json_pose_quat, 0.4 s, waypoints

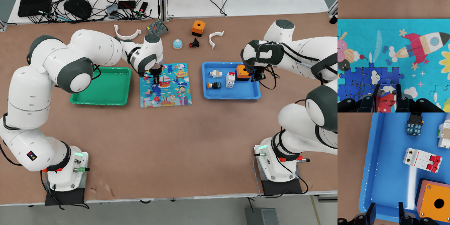R 370 -449 152, 0 0 -100, 99 14 0, 36. L 453 67 19, 0 1 -100, 100 2 0, 26. Camera -233 9 1076, 41 0 -91, -4 -100 -1
{"right": {"position": [0.370, -0.449, 0.152], "rotation": [0.001, -0.656, -0.755, -0.001], "gripper": 0.036}, "left": {"position": [0.453, 0.067, 0.019], "rotation": [0.004, -0.700, -0.714, -0.001], "gripper": 0.026}}

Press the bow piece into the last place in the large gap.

{"right": {"position": [0.370, -0.448, 0.151], "rotation": [0.001, -0.657, -0.754, -0.002]}, "left": {"position": [0.455, 0.064, 0.019], "rotation": [0.003, -0.700, -0.714, -0.002], "gripper": 0.015}}
